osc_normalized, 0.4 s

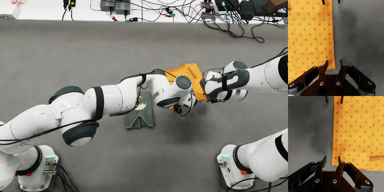R 363 -425 23, -3 7 -100, 95 30 0, 49. L 300 -213 17, 2 -8 -100, -96 -27 0, 50. Camera -49 4 1023, 39 -3 -92, -1 -100 3

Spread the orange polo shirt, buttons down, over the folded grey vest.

[0.001, 0.003, 0.001, 0.002, -0.003, 0.006, 0.85, 0.007, -0.009, 0.002, -0.003, -0.002, 0.016, 0.82]
